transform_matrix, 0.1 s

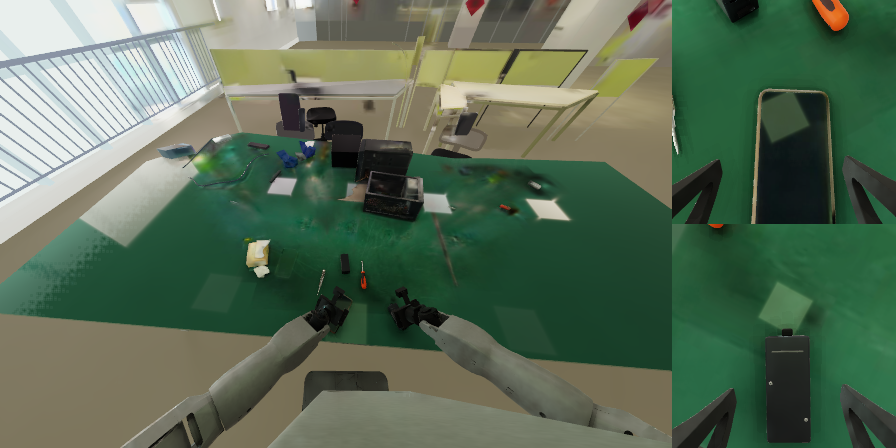R 384 -221 81, 37 16 -91, 40 -92 0, 76. L 407 64 67, 49 -29 -82, -51 -86 -1, 89. Base. Camera 159 60 959, 63 0 -78, 1 -100 0
right matrix: 0.839 0.398 0.371 0.384 0.362 -0.917 0.165 -0.221 0.406 -0.004 -0.914 0.081; gripper: 0.076
left matrix: 0.702 -0.515 0.492 0.407 -0.426 -0.857 -0.289 0.064 0.571 -0.007 -0.821 0.067; gripper: 0.089
base: 0.000 0.000 0.000

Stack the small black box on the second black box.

right matrix: 0.838 0.398 0.372 0.384 0.362 -0.917 0.165 -0.220 0.407 -0.003 -0.913 0.081; gripper: 0.077
left matrix: 0.702 -0.515 0.492 0.406 -0.426 -0.857 -0.289 0.063 0.571 -0.007 -0.821 0.061; gripper: 0.090
